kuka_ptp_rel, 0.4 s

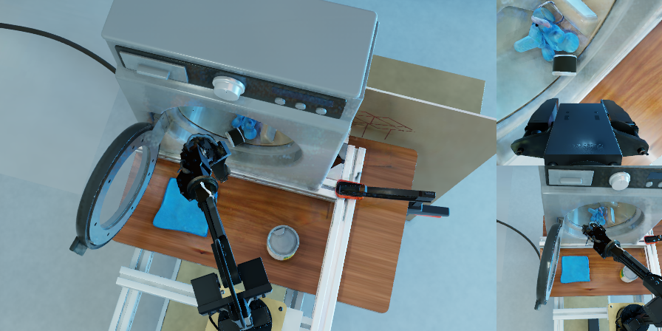R joints 34 3 25 -19 50 91, 284 140 153, 35 -7 -93, -69 -70 -21, 50. Camera -37 -21 1227, 29 8 -95, 27 -96 0

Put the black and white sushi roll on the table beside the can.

PTP_REL {A1 -5.67, A2 7.72, A3 -6.45, A4 1.48, A5 -2.94, A6 -6.13}
